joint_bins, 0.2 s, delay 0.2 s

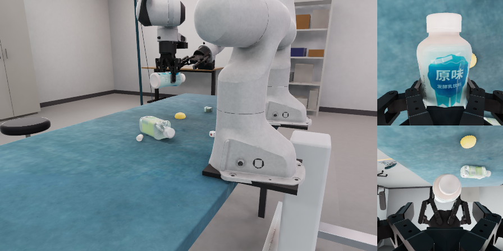R joints 13 6 -49 -142 62 94 -16, 406 -287 207, 21 90 -39, -97 22 -1, 85. L joints -22 19 -23 -116 11 130 10, 429 -151 160, -1 4 -100, -96 28 2, 54. Camera -152 842 276, 42 -87 -27, -90 -44 0

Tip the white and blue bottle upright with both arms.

122 140 131 132 136 116 123 255 127 130 129 132 129 126 125 43
